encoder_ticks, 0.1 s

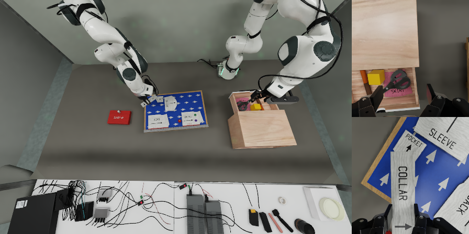R joints 35 -1 -1 -129 0 124 -93, 407 -232 220, -6 -3 -100, 77 63 -6, 37. L joints -12 -12 9 -115 2 104 -3, 502 505 396, 0 0 -100, 0 -100 0, 72. Camera 833 38 1054, -33 -4 -94, 0 100 -4
2451,2037,2042,586,2052,3455,986,37,1914,1917,2152,736,2066,3233,2010,72

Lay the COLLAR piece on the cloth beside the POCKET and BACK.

2450,2071,2042,610,2068,3466,695,0,1914,1917,2152,736,2066,3233,2010,72
